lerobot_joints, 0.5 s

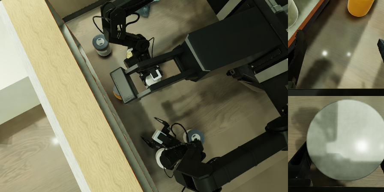R joints 27 107 -45 -47 7 -83, 222 -95 85, -2 55 -84, 100 3 0, 82. L joints -16 98 -41 -75 -36 47, 355 129 183, 40 -77 -50, -87 -49 5, 100. Camera 382 118 1055, -8 -16 -98, -89 46 0
{"right_j1.pos": 26.7, "right_j2.pos": 106.8, "right_j3.pos": -45.4, "right_j4.pos": -46.9, "right_j5.pos": 7.2, "right_j6.pos": -83.4, "right_grip.pos": 81, "left_j1.pos": -15.7, "left_j2.pos": 97.5, "left_j3.pos": -41.0, "left_j4.pos": -74.6, "left_j5.pos": -35.6, "left_j6.pos": 46.7, "left_grip.pos": 99}

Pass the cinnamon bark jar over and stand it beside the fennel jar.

{"right_j1.pos": 38.3, "right_j2.pos": 98.2, "right_j3.pos": -47.4, "right_j4.pos": -36.2, "right_j5.pos": -3.9, "right_j6.pos": -81.2, "right_grip.pos": 59, "left_j1.pos": -22.6, "left_j2.pos": 90.2, "left_j3.pos": -41.5, "left_j4.pos": -44.0, "left_j5.pos": -45.1, "left_j6.pos": 75.4, "left_grip.pos": 100}
